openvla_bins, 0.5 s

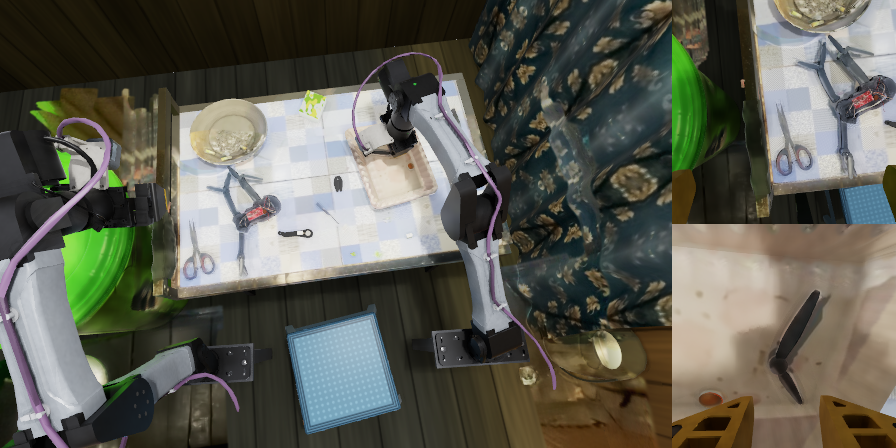R 141 -204 915, -5 18 98, -39 -91 14, 29. L -355 -41 609, -2 -19 98, 100 -4 2, 93. Camera 876, -1 -31 -95

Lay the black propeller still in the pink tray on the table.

130 131 139 124 130 126 80 128 128 128 128 128 128 255
